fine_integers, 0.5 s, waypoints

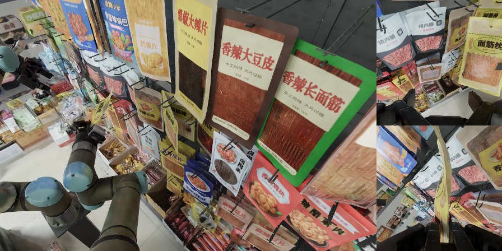R 272 312 1190, 54 81 -23, 46 -51 -72, 11. L 252 529 1283, 53 -29 -80, -47 -88 1, 88. Camera 93 -370 1816, 50 45 -73, 67 -74 1
27212,31207,118962,-18987,-1373,-9255,1105,25197,52908,128264,27504,-6891,9168,8759

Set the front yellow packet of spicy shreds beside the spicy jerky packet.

29310,44930,119730,-18629,223,-7586,0,25189,52902,128265,27513,-6897,9154,8760
